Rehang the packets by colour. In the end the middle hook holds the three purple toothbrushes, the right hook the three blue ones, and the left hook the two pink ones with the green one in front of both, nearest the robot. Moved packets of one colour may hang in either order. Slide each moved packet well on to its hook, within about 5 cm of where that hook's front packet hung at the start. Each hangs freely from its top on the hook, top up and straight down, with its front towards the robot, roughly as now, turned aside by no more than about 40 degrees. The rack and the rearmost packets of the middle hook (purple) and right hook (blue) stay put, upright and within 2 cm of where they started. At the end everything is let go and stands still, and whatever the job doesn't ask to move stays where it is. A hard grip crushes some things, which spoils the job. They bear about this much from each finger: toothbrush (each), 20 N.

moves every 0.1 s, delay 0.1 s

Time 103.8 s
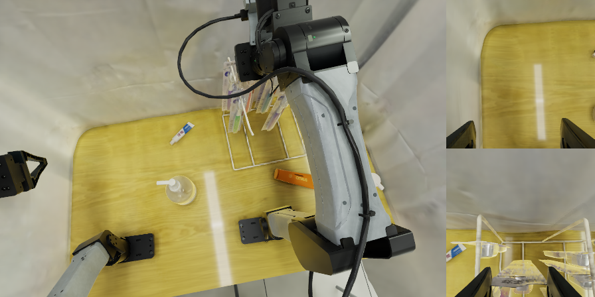C571 R514598335487579560597499523041 L403601277490587549599502516061

R502502485
R503502485
R503502485
R504502485
R504502486
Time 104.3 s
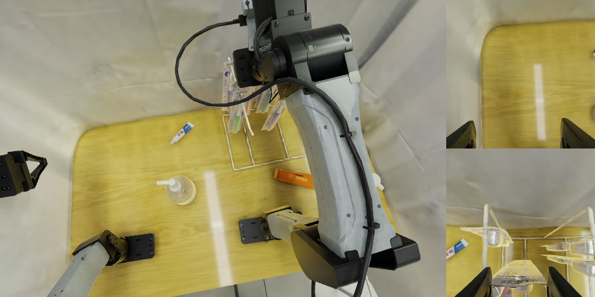C571 R514598332487579560597499523041 L403601277490587549599502516061

R504502487
R502502490
R502503492
R500501500500501502500
R498499507502501502500
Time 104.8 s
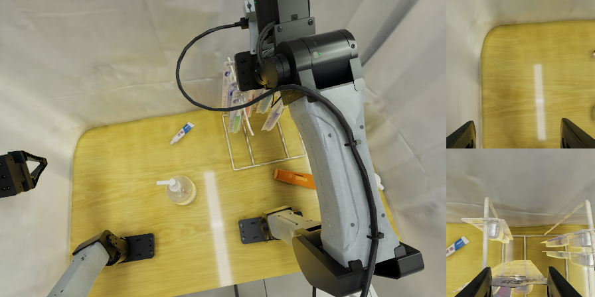C571 R515597330487579560597499523041 L403601277490587549599502516061

R496500512
R493500517
R493501517501500501500
R493501514501501501500
R495499508
